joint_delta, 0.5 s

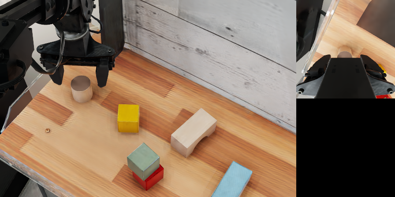R joints 24 23 12 3 56 -7, 319 134 50, 0 0 -100, 46 -89 0, 54. Camera 16 -159 609, 47 28 -83, 52 -86 0

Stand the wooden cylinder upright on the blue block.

R503503510498479495501
